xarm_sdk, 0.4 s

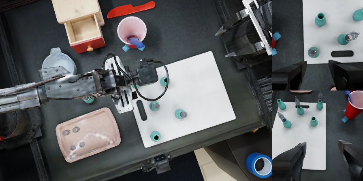R -15 -263 220, -5 76 -65, 100 7 0, 61. L -32 18 134, -2 -35 -94, -100 5 0, 43. Camera -106 25 753, 8 -3 -100, -32 -95 0
right.set_servo_cartesian([-15.2, -262.9, 219.5, 179.6, -49.4, 94.5])
right.set_gripper_position(850)
left.set_servo_cartesian([-31.6, 18.4, 134.5, 180.0, -20.5, -92.9])
left.set_gripper_position(595)

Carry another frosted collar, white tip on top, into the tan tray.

right.set_servo_cartesian([-15.2, -262.9, 219.8, 179.7, -49.4, 94.4])
left.set_servo_cartesian([-22.2, 0.7, 139.4, 180.0, -21.7, -92.3])
left.set_gripper_position(604)
